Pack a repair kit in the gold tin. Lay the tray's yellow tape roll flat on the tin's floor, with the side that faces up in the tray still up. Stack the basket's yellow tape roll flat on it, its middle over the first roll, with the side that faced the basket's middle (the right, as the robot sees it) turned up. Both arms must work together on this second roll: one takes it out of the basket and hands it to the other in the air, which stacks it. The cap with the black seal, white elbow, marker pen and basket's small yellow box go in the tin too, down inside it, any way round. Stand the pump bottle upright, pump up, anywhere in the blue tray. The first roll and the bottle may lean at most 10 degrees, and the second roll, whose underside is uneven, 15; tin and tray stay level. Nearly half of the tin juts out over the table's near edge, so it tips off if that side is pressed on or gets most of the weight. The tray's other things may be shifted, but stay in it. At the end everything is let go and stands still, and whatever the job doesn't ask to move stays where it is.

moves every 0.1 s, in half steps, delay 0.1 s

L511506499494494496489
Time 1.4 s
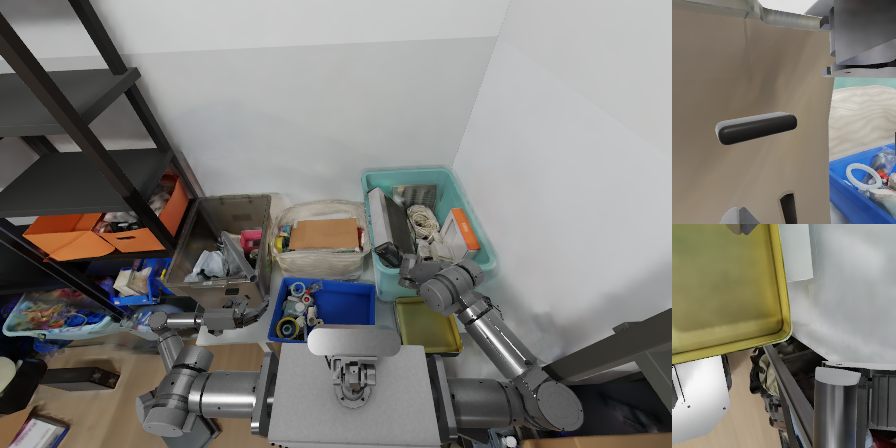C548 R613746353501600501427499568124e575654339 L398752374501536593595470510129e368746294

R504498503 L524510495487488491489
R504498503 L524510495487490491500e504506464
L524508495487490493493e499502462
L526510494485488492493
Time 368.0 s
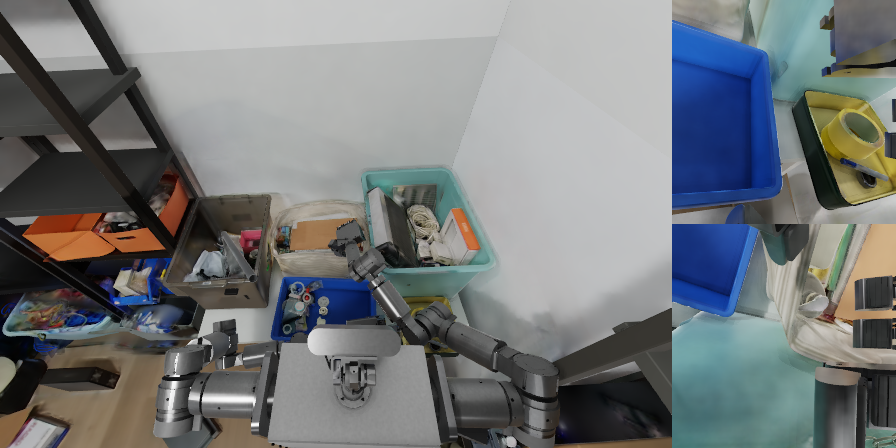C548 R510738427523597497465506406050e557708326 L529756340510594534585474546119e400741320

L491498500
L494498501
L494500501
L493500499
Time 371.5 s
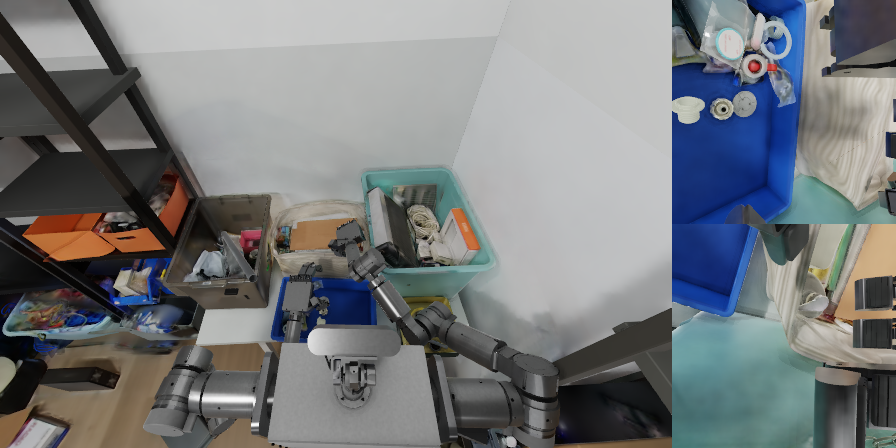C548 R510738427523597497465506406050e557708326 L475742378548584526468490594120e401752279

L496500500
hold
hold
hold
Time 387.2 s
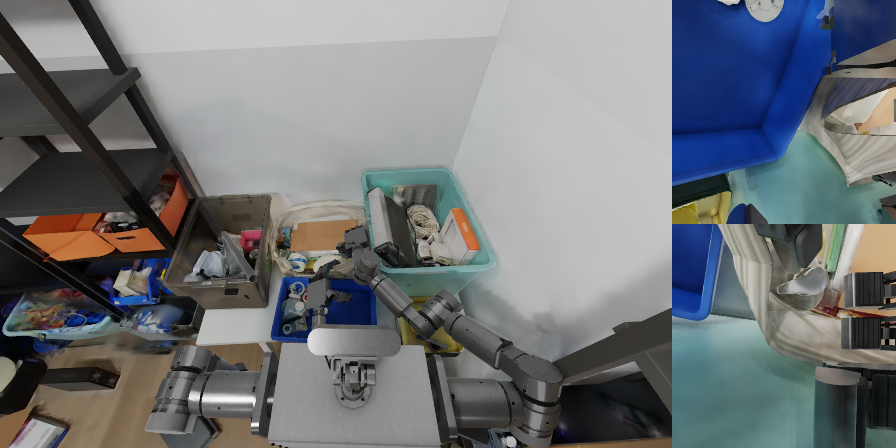C548 R517754434517598498459506409028e563704332 L497755389577560521464515592125e421750289

R502504499
R502506499
R499506498
R500500500
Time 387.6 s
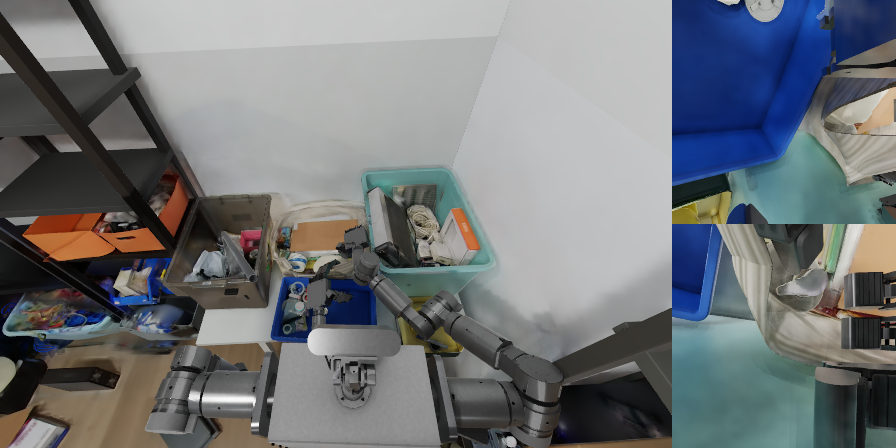C548 R517754434518598499459506409027e562704331 L497755389577560521464515592125e421750289

R500500500
hold
hold
hold
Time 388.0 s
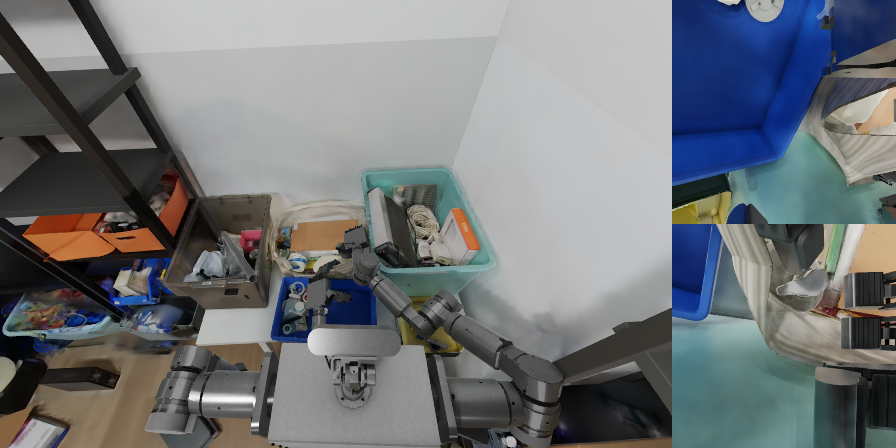C548 R517754434518598499459506409027e562704332 L497755389577560521464515592125e421750289

R498502501497500504496
R496502502495500507500
R496502500493500508500
R496500500495500507500
R496498502495500507500
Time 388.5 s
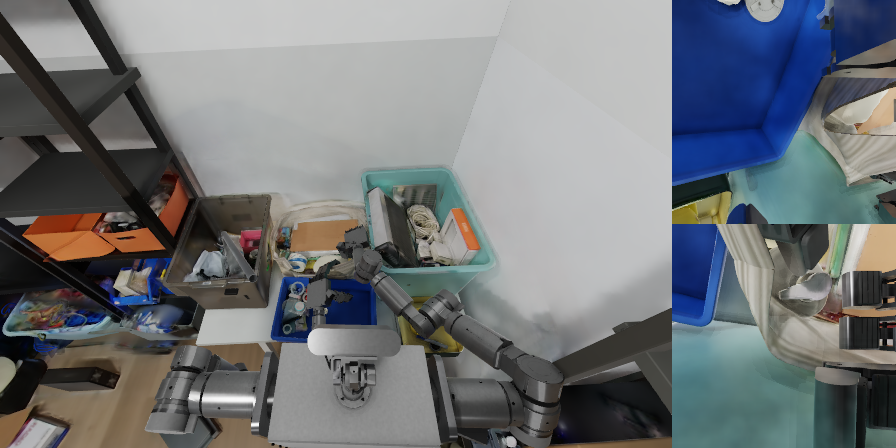C548 R517755434514599495459501409023e563703332 L497755389577560521464515592125e421750289

R496500502494500505500
hold
hold
hold
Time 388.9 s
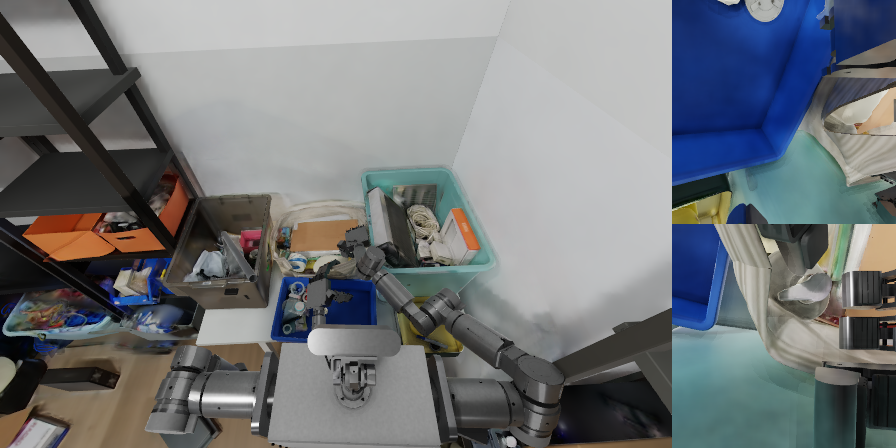C548 R516756434510599491458496409023e563702333 L497755389577560521464515592125e421750289

hold
R500502500
R500504500
R500504500
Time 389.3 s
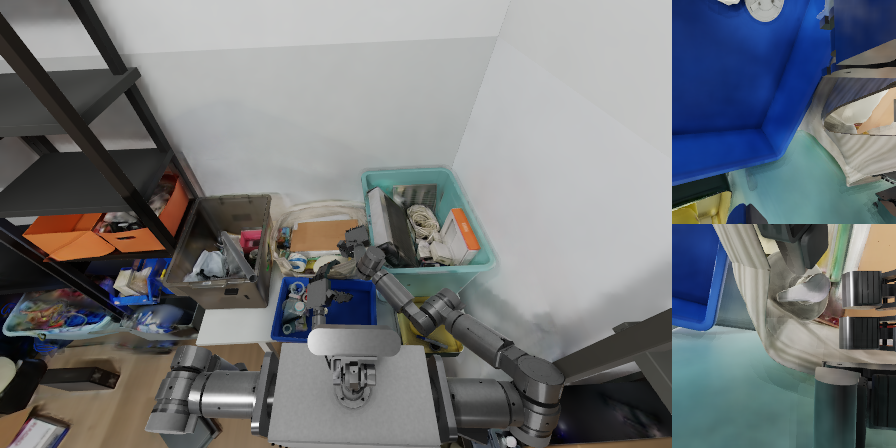C548 R516756434510599491459496409023e563702333 L497755389577560521464515592125e421750289

R500504500
R498504501
R498504501
R500504500
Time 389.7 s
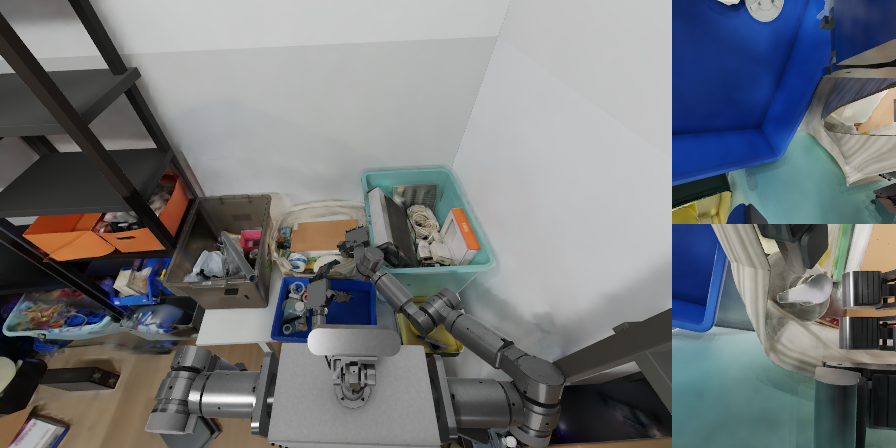C548 R516757434510599491458496409023e562701333 L497755389577560521464515592125e421750289

R500506500
R500506500
R500504500
R500504500
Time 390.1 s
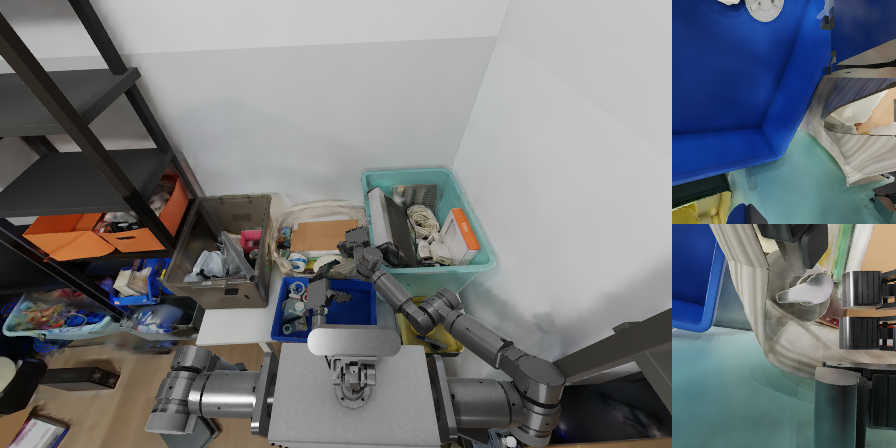C548 R516757435510599491459496409023e561700333 L497755389577560521464515592125e421750289

R500506500
R498504501
hold
hold
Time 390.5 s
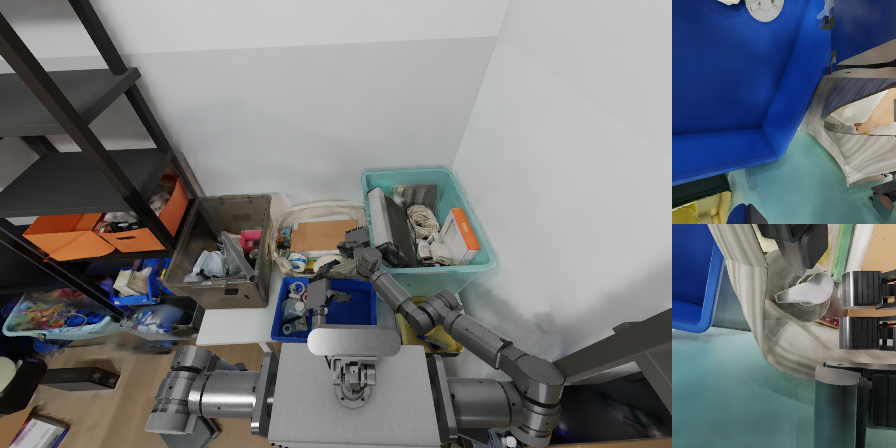C548 R516758435510599491459496409023e560699332 L497755389577560521464515592125e421750289

hold
hold
hold
hold
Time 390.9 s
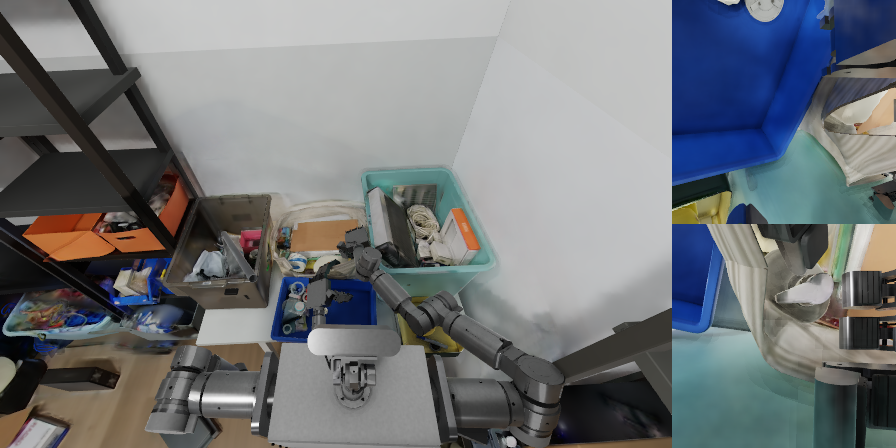C548 R516758435510599491459497409023e559699332 L497755389577560521464515592125e421750289

R500504500
R502506499
R502506499
hold
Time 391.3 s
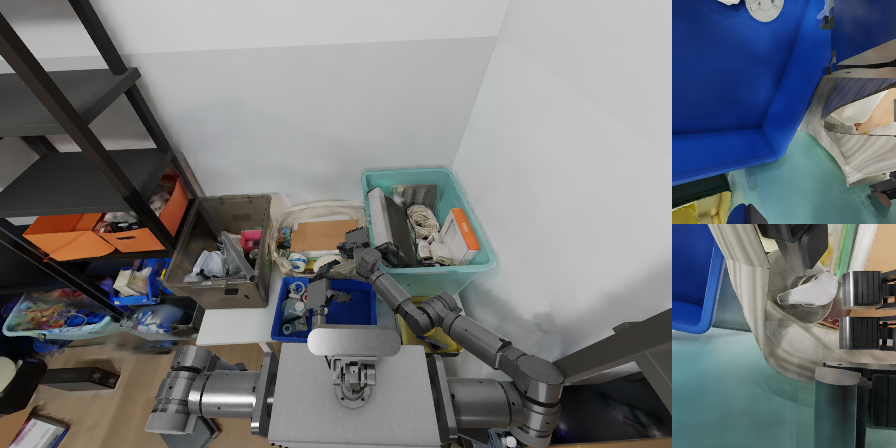C548 R516759434510599491459496409023e559700332 L497755389577560521464515592125e421750289

R500504500502502499500
R500504500
R502504499
R504502500
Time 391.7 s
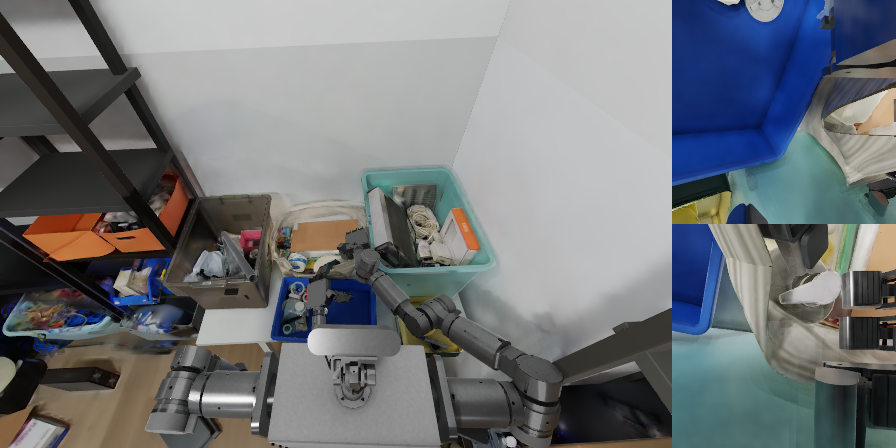C548 R516760434511599492458497409023e558700331 L497755389577560521464515592125e421750289

R504502500499500498500
R504504500
R504504500499500498500
hold
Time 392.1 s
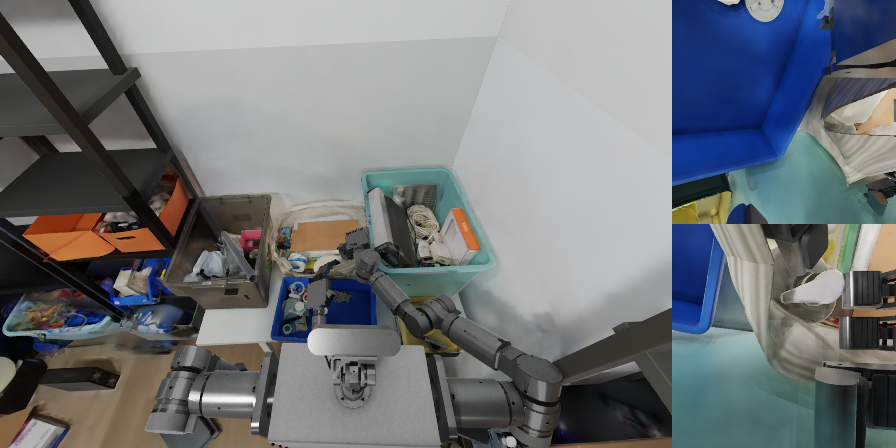C548 R517760434511599492458497409023e558700331 L497755389577560521464515592125e421750289

hold
hold
hold
hold
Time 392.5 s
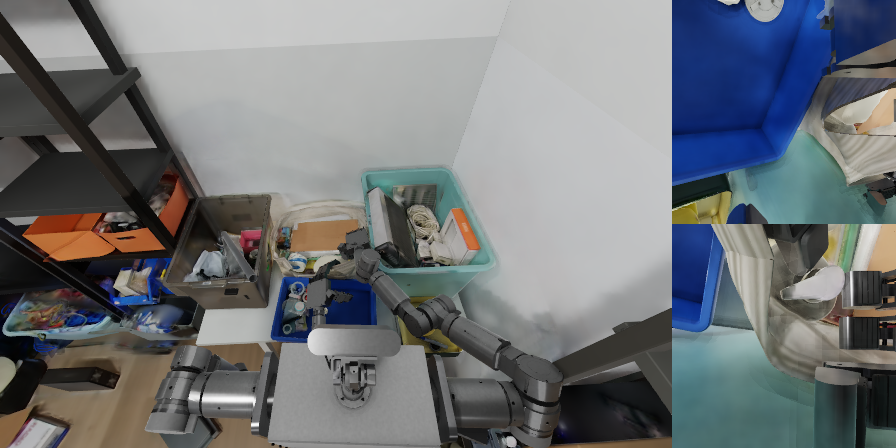C548 R517760434512599492458497409023e558700331 L497755389577560521464515592125e421750289

hold
hold
hold
hold
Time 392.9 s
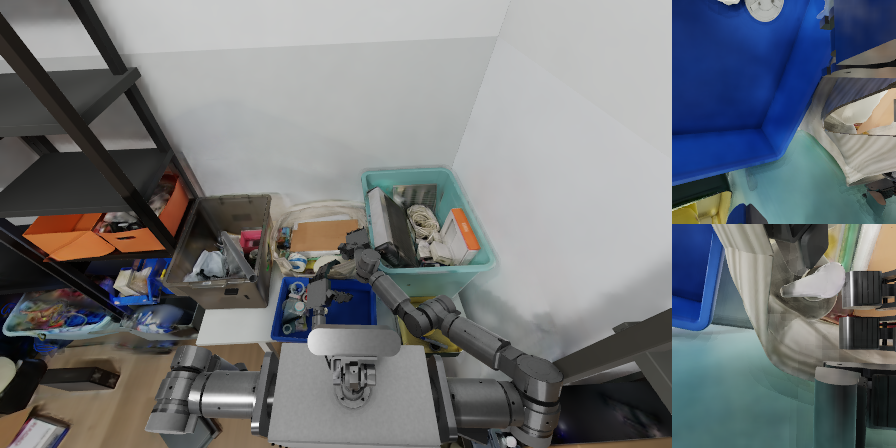C548 R518760435512599491458497409023e558700331 L497755389577560521464515592125e421750289

R500498500497500499488
R498498501497498499488
R498498501500500500492
R500498500500500500490
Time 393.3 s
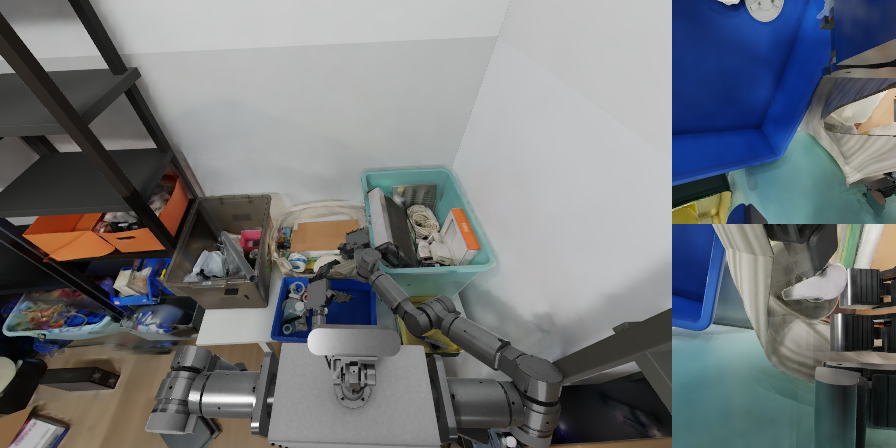C548 R517760434512599490458496409012e558700331 L497755389577560521464515592125e421750289

hold
hold
hold
hold
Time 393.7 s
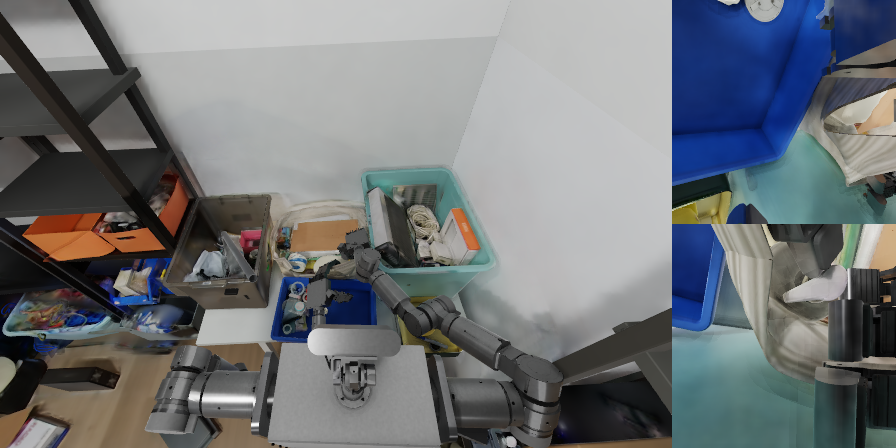C548 R517760434512599491459496409000e558699331 L497755389577560521464515592125e421750289

hold
hold
hold
hold
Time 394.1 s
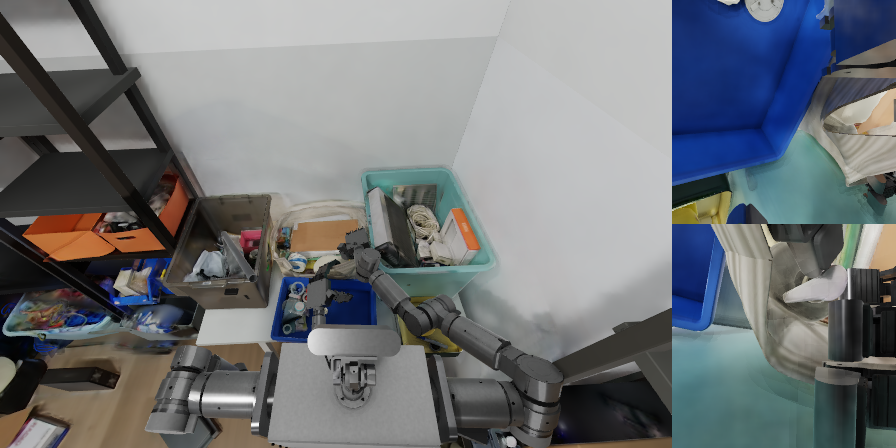C548 R517760434512599490459496409000e558699331 L497755389577560521464515592125e421750289

hold
hold
hold
R498492501
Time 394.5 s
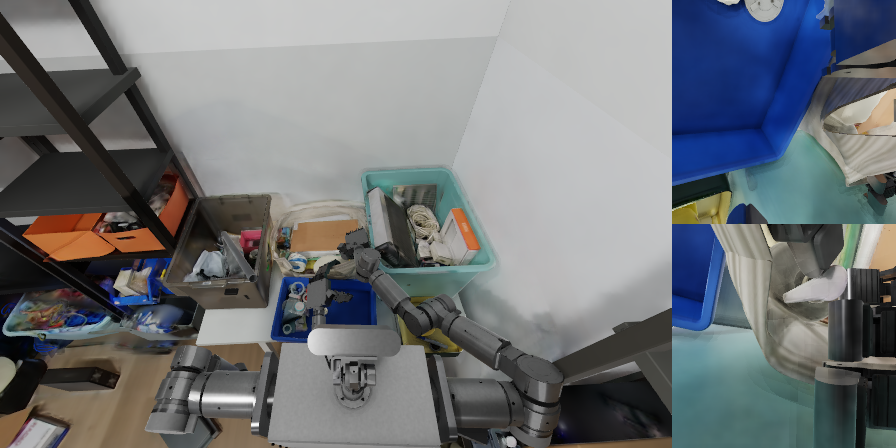C548 R517760434512599490459496409000e558698332 L497755389577560521464515592125e421750289

R498482501
R498476501
R498472501501500502500
R501470502e496444506
